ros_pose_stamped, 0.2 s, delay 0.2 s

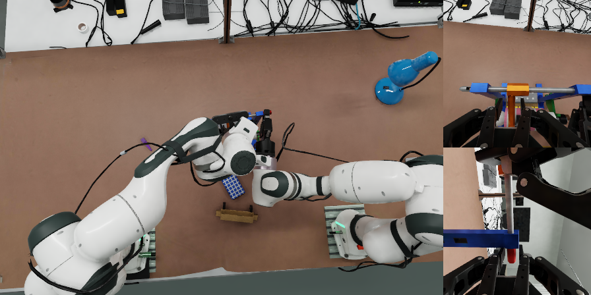R 490 -121 284, 99 -13 -2, 2 -1 100, 30. L 448 29 272, 50 5 -87, 11 -99 1, 37. Camera 237 72 1203, 14 -1 -99, -7 -100 0
right_pose: {position: {x: 0.4896, y: -0.1208, z: 0.2836}, orientation: {x: 0.538, y: 0.469, z: 0.465, w: 0.523}}
right_gripper: {position: 0.0295}
left_pose: {position: {x: 0.4477, y: 0.0293, z: 0.2723}, orientation: {x: -0.965, y: -0.052, z: -0.257, w: 0.010}}
left_gripper: {position: 0.0375}

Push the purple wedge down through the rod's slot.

right_pose: {position: {x: 0.4407, y: -0.1237, z: 0.2881}, orientation: {x: 0.547, y: 0.468, z: 0.458, w: 0.521}}
right_gripper: {position: 0.0290}
left_pose: {position: {x: 0.4237, y: 0.0342, z: 0.3069}, orientation: {x: -0.966, y: -0.056, z: -0.251, w: 0.012}}
